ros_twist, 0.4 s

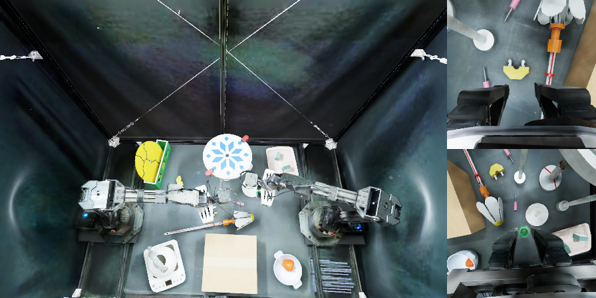R 109 -163 154, 6 35 -93, 98 -19 0, 27. L 42 56 133, 6 -23 -97, -96 -26 1, 31. Camera -204 -2 1250, 43 0 -90, 1 -100 1

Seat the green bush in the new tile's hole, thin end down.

right_twist: {linear: {x: 0.039, y: 0.039, z: 0.105}, angular: {x: -0.01, y: 0.01, z: -0.07}}
right_gripper: {position: 0.000}
left_twist: {linear: {x: -0.061, y: -0.066, z: -0.053}, angular: {x: 0.18, y: 0.04, z: -0.13}}
left_gripper: {position: 0.032}
